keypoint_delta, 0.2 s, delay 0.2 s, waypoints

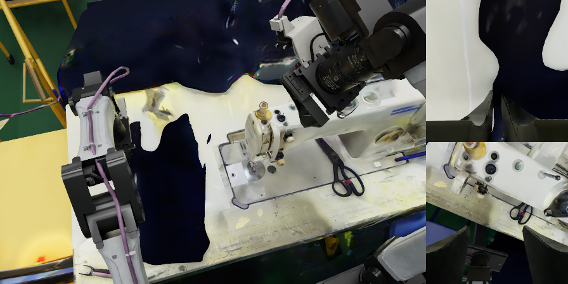R 184 474 366, -24 90 37, 73 -9 68, 63. L -231 765 424, 1 99 13, 98 -4 21, 9. Camera 783, 0 85 53, 100 0 0

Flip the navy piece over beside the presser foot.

R440504492516505493474497495 L483488480471501502493498495
